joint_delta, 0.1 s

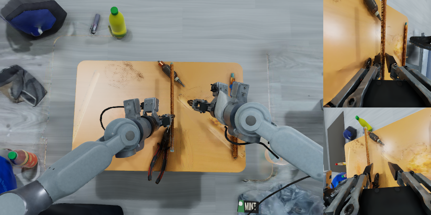R joints 20 54 -63 89 150 -22 42, 595 4 127, 34 44 -83, 0 -88 -47, 44. L joints -26 -40 78 -97 -148 21 -28, 555 80 91, 35 -48 -81, 2 -86 51, 14. Camera 296 116 1365, 22 0 -98, 2 -100 1

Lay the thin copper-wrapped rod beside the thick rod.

R500500500500500500500499 L514487496496500481516486
